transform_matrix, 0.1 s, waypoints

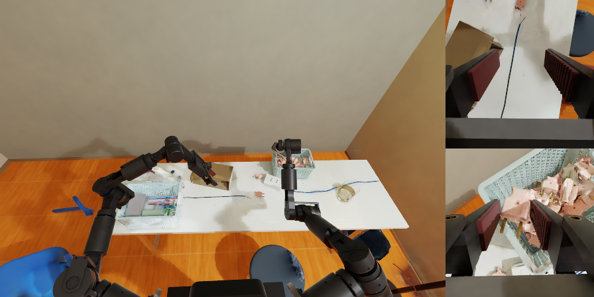R 770 -405 179, 51 -30 -80, -62 -78 -11, 37. L 529 33 274, 6 -46 -88, -99 -17 2, 56. Camera -77 13 1198, 67 -3 -75, -4 -100 0
right matrix: 0.592 -0.621 0.514 0.770 -0.557 -0.776 -0.297 -0.405 0.583 -0.111 -0.805 0.179; gripper: 0.037
left matrix: 0.155 -0.986 0.062 0.529 -0.871 -0.166 -0.462 0.033 0.466 0.017 -0.885 0.274; gripper: 0.056

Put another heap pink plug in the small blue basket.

right matrix: 0.620 -0.546 0.564 0.752 -0.399 -0.838 -0.372 -0.561 0.675 0.006 -0.737 0.151; gripper: 0.032
left matrix: 0.149 -0.987 0.057 0.530 -0.870 -0.158 -0.466 0.034 0.469 0.020 -0.883 0.272; gripper: 0.058
